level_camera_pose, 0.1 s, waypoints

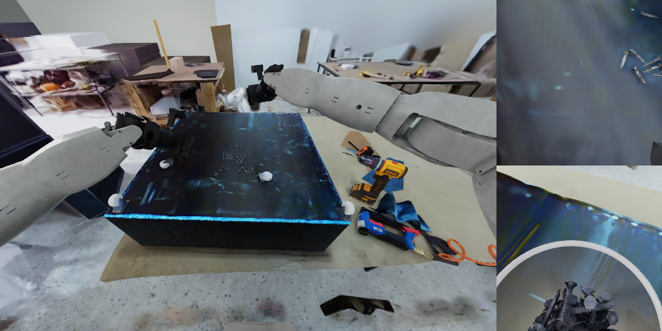R 29 271 719, -28 58 77, 94 -1 35, 61. L -224 340 461, 29 70 65, 91 1 -41, 89. Base. Head 0 43. Camera 449, -1 69 72, 100 1 0
R507568430472558577594499535061 L444585365529570565591501459089 B500500500 E500500

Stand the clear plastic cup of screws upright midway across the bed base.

R502574432471557577594499535059
